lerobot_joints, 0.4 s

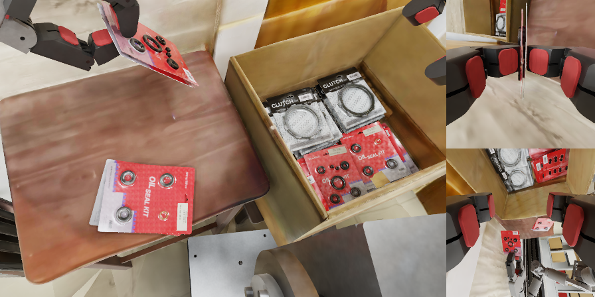R joints 54 66 114 69 0 77 98, 381 -150 256, 2 55 -84, -100 4 0, 106. L joints -153 -56 92 -87 -90 122 114, 452 332 200, 14 -70 -70, -30 65 -70, 2. Camera 72 266 622, 36 -14 -92, -11 -99 11
{"right_j1.pos": 53.8, "right_j2.pos": 66.4, "right_j3.pos": 114.1, "right_j4.pos": 68.6, "right_j5.pos": 0.0, "right_j6.pos": 77.1, "right_j7.pos": 98.0, "right_grip.pos": 100, "left_j1.pos": -152.6, "left_j2.pos": -55.7, "left_j3.pos": 92.3, "left_j4.pos": -87.3, "left_j5.pos": -89.7, "left_j6.pos": 121.8, "left_j7.pos": 114.2, "left_grip.pos": 2}

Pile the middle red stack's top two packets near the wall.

{"right_j1.pos": 53.8, "right_j2.pos": 66.4, "right_j3.pos": 114.1, "right_j4.pos": 68.6, "right_j5.pos": 0.0, "right_j6.pos": 77.1, "right_j7.pos": 98.0, "right_grip.pos": 100, "left_j1.pos": -139.1, "left_j2.pos": -55.8, "left_j3.pos": 86.8, "left_j4.pos": -96.4, "left_j5.pos": -87.4, "left_j6.pos": 118.5, "left_j7.pos": 123.1, "left_grip.pos": 0}
